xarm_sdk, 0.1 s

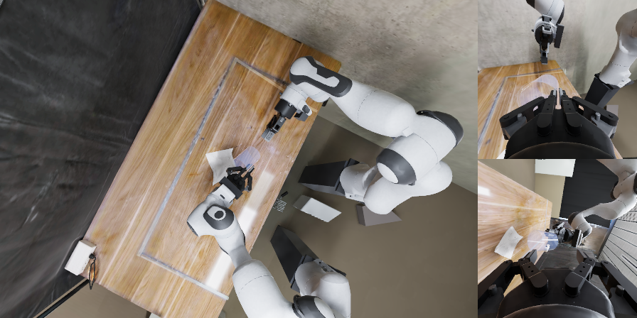R 474 -205 281, 15 97 -17, -15 19 97, 85. L 478 -74 226, -28 -86 -43, -95 30 2, 5. Camera 502 -31 1392, 3 -5 -100, -90 -43 0
right.set_servo_cartesian([474.0, -205.5, 281.4, 99.8, 10.0, 172.7])
right.set_gripper_position(849)
left.set_servo_cartesian([477.5, -74.1, 225.6, 177.8, -64.8, -105.6])
left.set_gripper_position(54)

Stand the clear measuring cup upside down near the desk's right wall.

right.set_servo_cartesian([482.3, -195.1, 283.0, 92.7, 4.0, 164.0])
left.set_servo_cartesian([488.7, -71.2, 255.9, 182.9, -81.2, -111.0])
left.set_gripper_position(3)
